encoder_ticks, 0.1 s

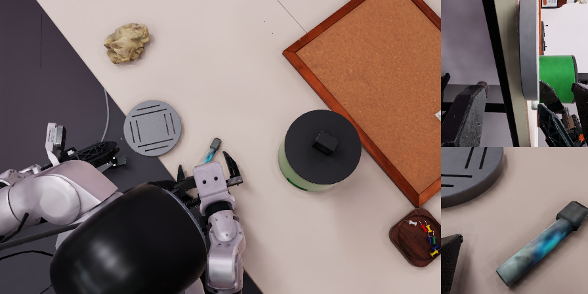R joints -11 -10 48 -28 -5 46 22, 176 106 18, 31 83 -47, 94 -35 0, 82. L joints 53 27 4 9 -96 20 -67, 55 238 9, 98 -17 -13, 11 -9 99, 52. Camera 97 -49 931, 13 17 -98, 79 -61 0
1923,1932,2597,1731,1996,2575,2303,82,2653,2354,2095,2148,955,2274,1291,52

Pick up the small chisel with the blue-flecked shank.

1932,1928,2598,1761,1997,2536,2299,82,2653,2354,2095,2148,955,2274,1291,50
